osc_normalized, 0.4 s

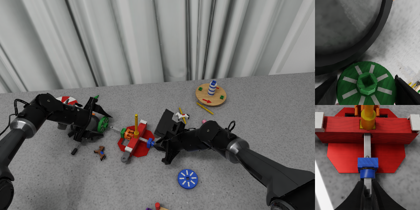R 382 -74 26, 33 60 -73, 89 -46 2, 8. L 479 110 34, 22 -60 -77, 73 -42 54, 60. Camera 2 -30 654, 66 -7 -75, -10 -99 0

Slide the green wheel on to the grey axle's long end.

[0.000, 0.000, 0.000, 0.000, 0.000, 0.000, 1.00, -0.003, -0.001, -0.005, 0.001, -0.004, 0.001, 0.63]
